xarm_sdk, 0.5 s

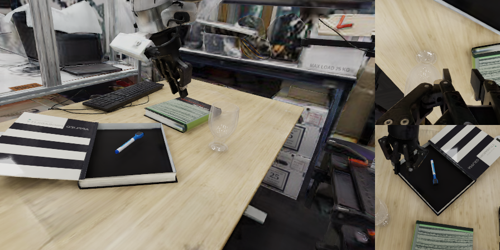R 590 18 178, -18 -38 -91, 91 -42 0, 32. Camera 325 552 359, 36 -83 -42, -89 -44 10
arm.set_servo_cartesian([590.2, 17.9, 178.3, -179.9, 24.5, 65.1])
arm.set_gripper_position(309)

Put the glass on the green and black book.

arm.set_servo_cartesian([533.1, -56.9, 194.2, -180.8, 21.6, 50.7])
arm.set_gripper_position(307)
